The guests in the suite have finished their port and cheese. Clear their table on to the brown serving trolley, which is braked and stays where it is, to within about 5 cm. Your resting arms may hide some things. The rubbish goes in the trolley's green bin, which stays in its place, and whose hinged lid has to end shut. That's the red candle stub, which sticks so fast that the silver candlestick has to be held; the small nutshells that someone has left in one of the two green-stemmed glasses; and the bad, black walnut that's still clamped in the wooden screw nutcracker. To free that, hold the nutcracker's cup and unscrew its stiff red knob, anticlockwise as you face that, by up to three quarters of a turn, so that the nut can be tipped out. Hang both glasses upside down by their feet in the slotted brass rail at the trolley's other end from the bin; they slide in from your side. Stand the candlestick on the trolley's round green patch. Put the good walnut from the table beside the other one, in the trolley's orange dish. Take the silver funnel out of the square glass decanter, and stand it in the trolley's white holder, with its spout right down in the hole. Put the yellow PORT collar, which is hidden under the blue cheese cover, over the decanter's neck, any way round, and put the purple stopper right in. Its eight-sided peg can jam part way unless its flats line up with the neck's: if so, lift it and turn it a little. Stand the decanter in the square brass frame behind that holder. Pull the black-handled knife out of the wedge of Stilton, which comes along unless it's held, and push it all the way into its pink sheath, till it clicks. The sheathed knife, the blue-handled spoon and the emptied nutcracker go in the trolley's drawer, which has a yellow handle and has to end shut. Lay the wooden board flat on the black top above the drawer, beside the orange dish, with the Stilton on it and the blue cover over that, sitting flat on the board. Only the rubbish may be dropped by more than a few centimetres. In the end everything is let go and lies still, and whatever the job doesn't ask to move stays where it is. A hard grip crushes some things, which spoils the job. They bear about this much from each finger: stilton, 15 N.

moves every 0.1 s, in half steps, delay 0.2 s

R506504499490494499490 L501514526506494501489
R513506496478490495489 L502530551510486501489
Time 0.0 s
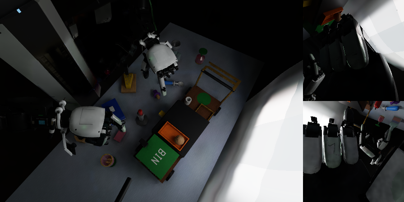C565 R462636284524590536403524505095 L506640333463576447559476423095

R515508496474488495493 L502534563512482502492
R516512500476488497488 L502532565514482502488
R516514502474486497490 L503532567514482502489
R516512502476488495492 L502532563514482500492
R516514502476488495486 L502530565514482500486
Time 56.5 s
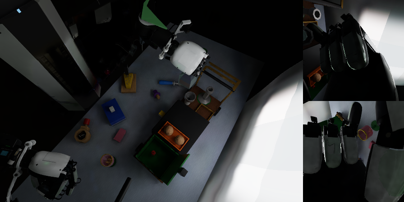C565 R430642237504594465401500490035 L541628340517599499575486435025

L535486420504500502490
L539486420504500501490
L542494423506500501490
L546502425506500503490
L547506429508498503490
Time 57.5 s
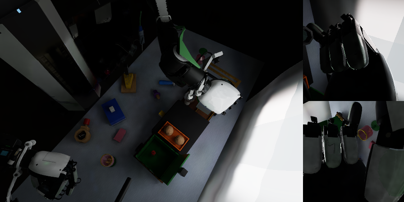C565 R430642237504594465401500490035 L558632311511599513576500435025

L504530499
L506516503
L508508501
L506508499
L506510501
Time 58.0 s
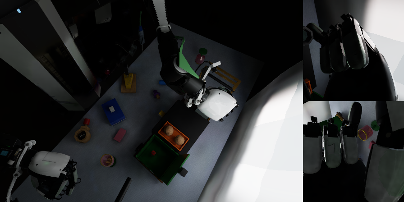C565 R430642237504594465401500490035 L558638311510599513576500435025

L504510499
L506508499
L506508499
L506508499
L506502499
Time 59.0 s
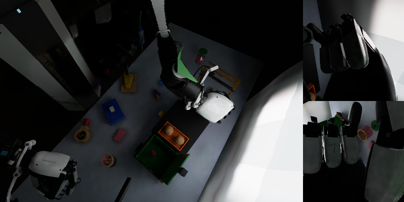C565 R430642237504594465401500490035 L558643311511599513576500435025

L502496498
hold
hold
hold
L502500502503502494490
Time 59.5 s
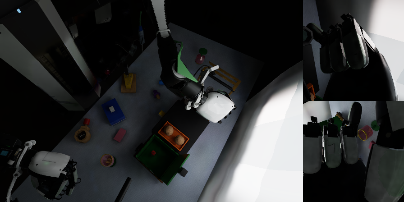C565 R430642237504594465401500490035 L558643310511599513576500435025

L503500504504504486490
L501508504503504490490
L496518503
L498516504
L499516504
L502518502
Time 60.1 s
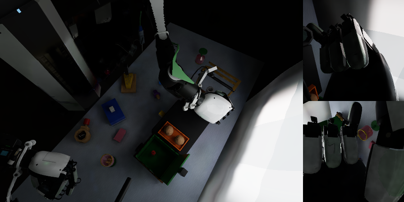C565 R430642237504594465401500490035 L559644310517598514574496433025

L500516502
L499518504
L500500500
L500500500
hold
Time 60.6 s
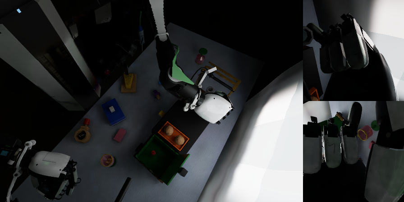C565 R430642237504594465401500490035 L559646311517597514574496433025

hold
hold
L500500500498500500523
L500500500498500500523
L500500502500500500519
L496508501500498502511
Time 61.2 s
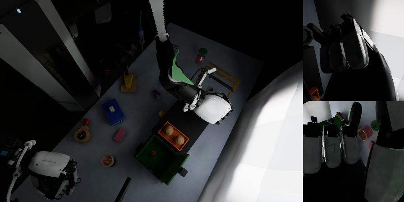C565 R430642237504594465401500490035 L559644310519597513574495433031

L496508501500500502508
L498506502500500502506
L500502502500500500505
L500502500500500500505
hold
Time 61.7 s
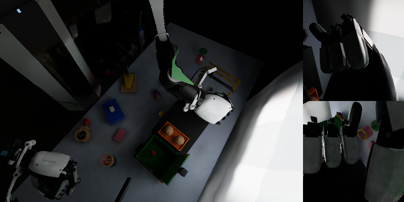C565 R430642237504594465401500490035 L559645310519597513574495433039

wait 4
R522504519504492499500 L496474498
R545508538508484497500 L493448493
R561508546511480493500 L492432487
R566508549513480492500 L490452503496508503500
R567510547513482494500 L487478523493516509500
R567510547511482495500 L489494539493518511500
R568508549511482495500 L491498555493518511500
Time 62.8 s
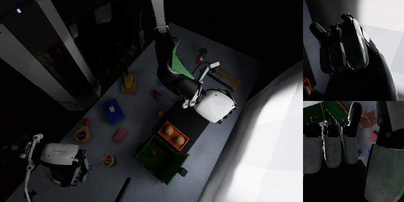C565 R441644247510596473403503474035 L556635309516598511569496428039

R568508553511482495500 L486502563494520513500
R568508551509484495500 L484506564494522513500
R568508553508484497500 L482512564492520513500
R569508557508484497500 L479518566493520511500
R569506557506484497500 L477520568494520511500
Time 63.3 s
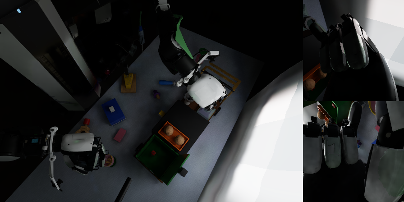C565 R455646258514597482408506461035 L551637320507600503555499417039

R569504557506484497500 L473522567496520514500
R569504559506484499500 L471520565496522514500
R569504557506486499500 L471520565494520511500
R569502559504486499500 L468522560494520513500
R569502561502486498500 L466526560498522512500
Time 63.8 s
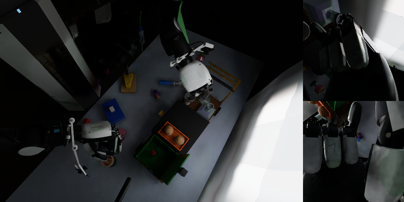C565 R469648270516598488413508451035 L543643333494600498539500408039

R568502563502486498500 L465526556498522514500
R566502567504488499500 L464532546498522512500
R566500567502488498500 L465536540500522512500
R566500567502488500500 L461540533500520516500
R566500569502488500500 L464542530498522514500
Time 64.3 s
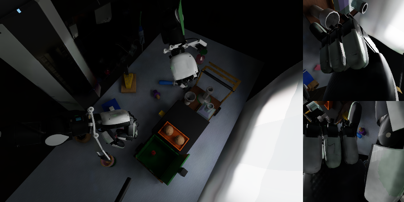C565 R482649282517598490418508444035 L533651344483598498521502402039

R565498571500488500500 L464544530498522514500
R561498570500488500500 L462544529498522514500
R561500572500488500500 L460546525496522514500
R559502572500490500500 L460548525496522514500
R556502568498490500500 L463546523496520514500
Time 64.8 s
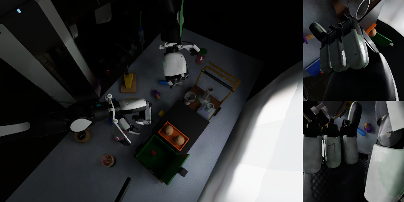C565 R495649294516598490422507438035 L524661351472596501501502400039

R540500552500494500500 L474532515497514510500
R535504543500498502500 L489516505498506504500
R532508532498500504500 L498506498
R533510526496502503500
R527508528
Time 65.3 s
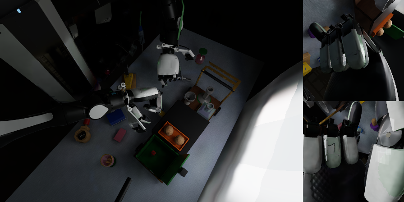C565 R504651304514598490424504435035 L520667354467594502492499400039

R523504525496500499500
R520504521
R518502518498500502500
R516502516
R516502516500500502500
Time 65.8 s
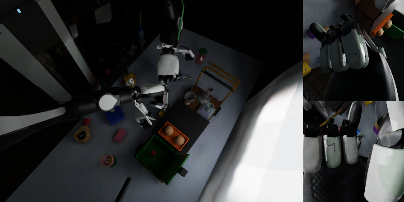C565 R508653307513598487423501436035 L520667354467594502492499400039

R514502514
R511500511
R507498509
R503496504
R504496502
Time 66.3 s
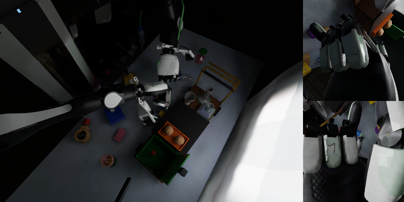C565 R510654309511598487423500436035 L519667354467594502492499400039

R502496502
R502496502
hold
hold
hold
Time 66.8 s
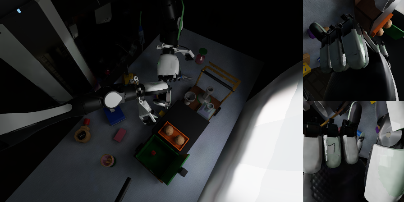C565 R511654309512598487423501436035 L519667354467594502492499400039

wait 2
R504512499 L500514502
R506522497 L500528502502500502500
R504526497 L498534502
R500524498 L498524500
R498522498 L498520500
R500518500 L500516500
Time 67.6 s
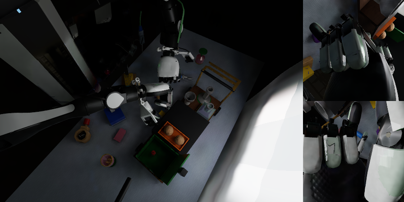C565 R512656309512598487423501436035 L520672354466594503492500400039

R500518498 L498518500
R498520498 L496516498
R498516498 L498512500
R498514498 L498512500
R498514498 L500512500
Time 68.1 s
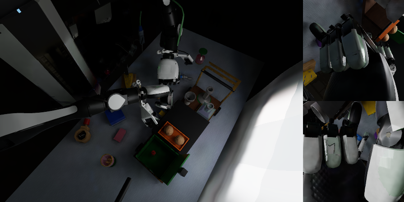C565 R512659309512598487423501436035 L520675354466594503492500400039

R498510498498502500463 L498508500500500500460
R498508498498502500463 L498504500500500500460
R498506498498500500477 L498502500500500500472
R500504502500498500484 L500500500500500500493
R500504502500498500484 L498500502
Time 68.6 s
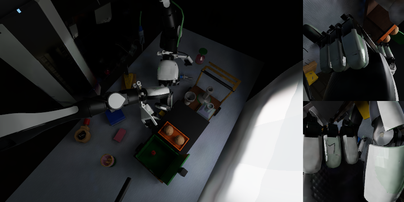C565 R512660308512598486422501437020 L520676354466594503492500400000

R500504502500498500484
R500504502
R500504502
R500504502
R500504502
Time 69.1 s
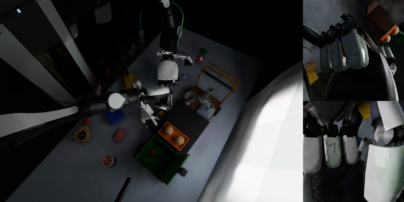C565 R512660308512598486422500437020 L520677354466594503492500400000

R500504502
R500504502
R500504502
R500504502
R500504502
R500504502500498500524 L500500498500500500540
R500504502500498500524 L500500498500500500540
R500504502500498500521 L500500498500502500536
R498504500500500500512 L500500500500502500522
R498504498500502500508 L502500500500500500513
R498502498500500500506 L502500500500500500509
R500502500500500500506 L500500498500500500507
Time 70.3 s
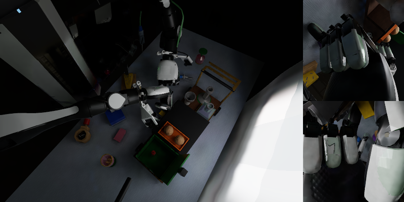C565 R512660309512598487423501437033 L520677354466594503491500400033

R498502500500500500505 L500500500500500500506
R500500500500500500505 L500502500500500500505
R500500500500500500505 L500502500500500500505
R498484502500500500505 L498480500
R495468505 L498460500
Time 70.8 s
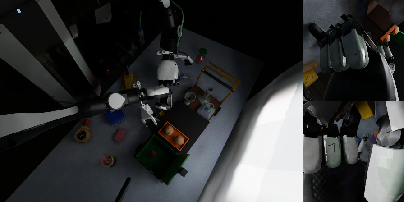C565 R512661309512598486423501436034 L520676354466594503492500400035

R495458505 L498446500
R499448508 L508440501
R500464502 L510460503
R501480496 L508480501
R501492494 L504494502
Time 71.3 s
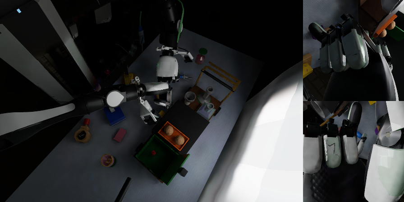C565 R511654311512598487423501436034 L519668354465594503491500400036

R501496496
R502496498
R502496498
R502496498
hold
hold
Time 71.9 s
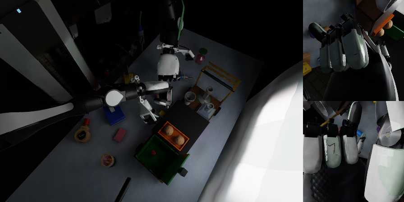C565 R511653310512598486423501436034 L519667355466594503492500400036

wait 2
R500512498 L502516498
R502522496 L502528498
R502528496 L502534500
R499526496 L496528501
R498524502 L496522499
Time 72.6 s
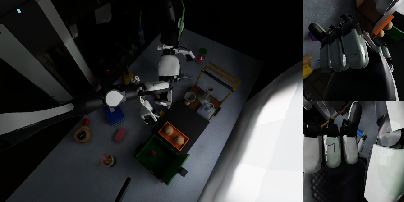C565 R512655309513598486423501437034 L520670354467594503491500400036

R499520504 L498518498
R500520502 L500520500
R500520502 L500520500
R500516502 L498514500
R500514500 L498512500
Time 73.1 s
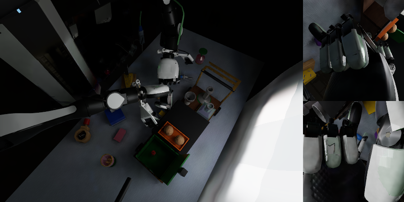C565 R512658309513598487423502436034 L520674354466594503491500400036

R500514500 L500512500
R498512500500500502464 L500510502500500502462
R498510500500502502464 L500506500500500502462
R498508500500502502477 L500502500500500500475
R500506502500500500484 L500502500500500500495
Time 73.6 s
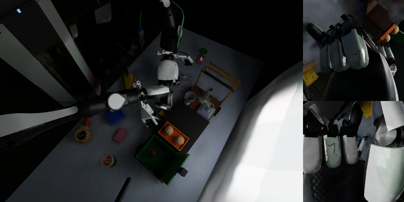C565 R512660308512598487422501437020 L520676354466594503491500400006

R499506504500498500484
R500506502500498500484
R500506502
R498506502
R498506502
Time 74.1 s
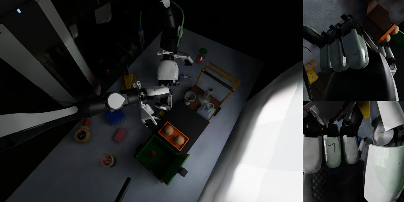C565 R512660308512598487422501437020 L520676354466594503491500400000

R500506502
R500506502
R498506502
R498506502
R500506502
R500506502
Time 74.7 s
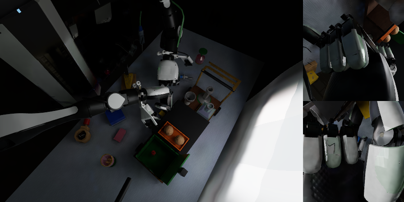C565 R512660308512598487422501437020 L520677354466594503491500400000

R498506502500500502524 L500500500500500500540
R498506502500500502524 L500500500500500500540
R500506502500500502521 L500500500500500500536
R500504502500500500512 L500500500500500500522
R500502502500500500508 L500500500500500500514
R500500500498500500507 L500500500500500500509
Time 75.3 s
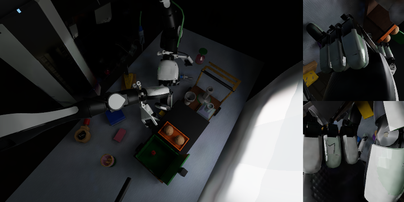C565 R512660309512598487423501437032 L520677354466594503491500400031

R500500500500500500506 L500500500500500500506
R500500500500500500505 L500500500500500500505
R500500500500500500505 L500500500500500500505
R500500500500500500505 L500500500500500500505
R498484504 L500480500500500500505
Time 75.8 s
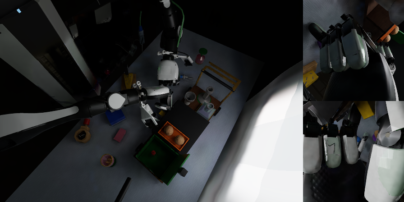C565 R512660309512598487423501437034 L520676354466594503491500400035

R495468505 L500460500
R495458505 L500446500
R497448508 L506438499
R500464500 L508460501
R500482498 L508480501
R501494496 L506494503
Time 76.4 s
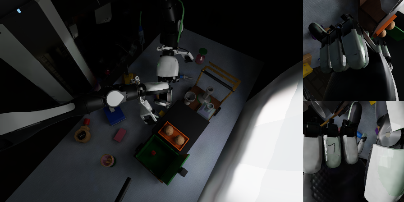C565 R511654311512598487423500436034 L519667354465593502491499400036

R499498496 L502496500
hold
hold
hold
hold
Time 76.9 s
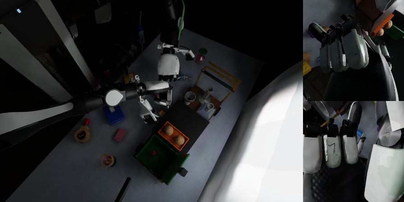C565 R511653310512598486423500437034 L519667354465594503491500400036

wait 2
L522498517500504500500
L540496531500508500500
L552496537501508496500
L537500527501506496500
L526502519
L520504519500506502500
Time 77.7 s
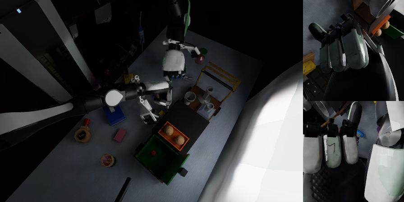C565 R511653310512598486423500437034 L527665359467594504487499401036

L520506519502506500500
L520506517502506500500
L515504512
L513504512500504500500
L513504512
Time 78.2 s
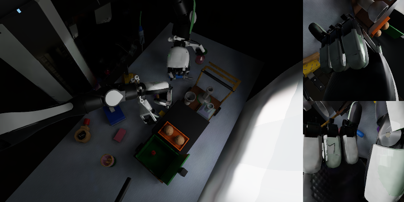C565 R511653310512598486423500437034 L531666363466594505483500401036

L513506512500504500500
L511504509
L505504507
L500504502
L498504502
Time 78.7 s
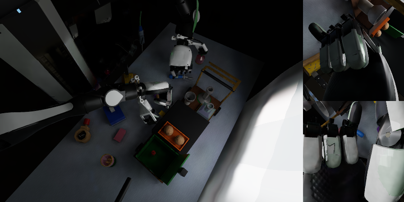C565 R511653310512598486423500437034 L534666365466594506481500402036

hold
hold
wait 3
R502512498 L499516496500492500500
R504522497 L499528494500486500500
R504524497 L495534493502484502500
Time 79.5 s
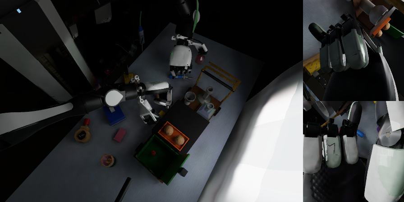C565 R511653310512598486423501437034 L534667365466594505482499402036

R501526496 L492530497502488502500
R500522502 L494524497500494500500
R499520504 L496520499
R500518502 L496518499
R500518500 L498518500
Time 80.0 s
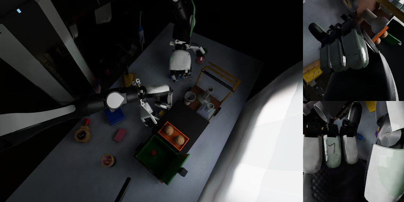C565 R512657308512598486422501437034 L533673364466594503490499400036

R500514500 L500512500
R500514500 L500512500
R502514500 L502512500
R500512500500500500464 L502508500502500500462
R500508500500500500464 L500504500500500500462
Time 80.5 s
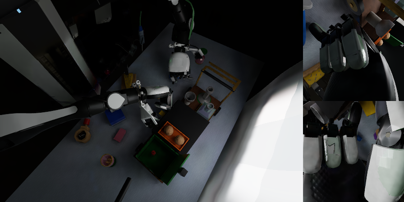C565 R512659309512598487423501436034 L533676364466594503491500400036

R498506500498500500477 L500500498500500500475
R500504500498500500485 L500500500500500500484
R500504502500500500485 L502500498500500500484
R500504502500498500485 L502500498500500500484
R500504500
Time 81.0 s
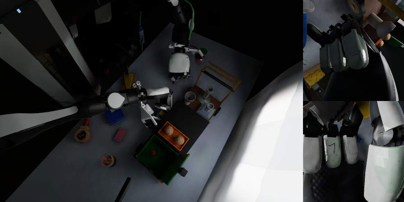C565 R512660308512598487422501437019 L533677364465594503491500400020

R500504502
R500504502
R500506502
R500504502
R500504502
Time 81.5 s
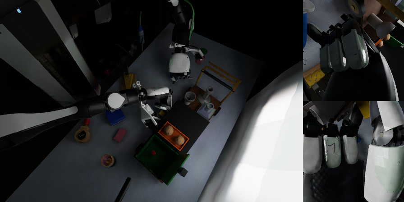C565 R512660308512598487422501437019 L533677364465594503491500400020

R500504502
R500504500
R500506502 L500470500
R500506502 L500440500
R500504500 L502448500
R500504500 L510438499
R500504502 L508428501
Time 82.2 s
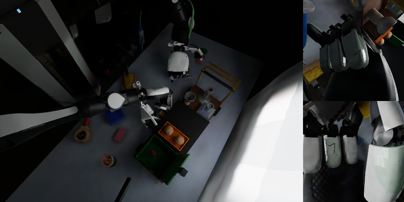C565 R512660308512598487422501437019 L532671364464593504489501401020

R500504502 L504442497
R491506509 L510438499
R480506518 L506428501
R482504516 L504444499
R470504526 L510468499
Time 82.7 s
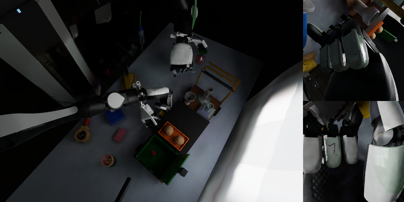C565 R512660309513598486422501437019 L532659364464593506489502401020

R457506535 L506490501
R445506547 L500494498
R443506551 L498496498
R441506551 L500496498
R441506551
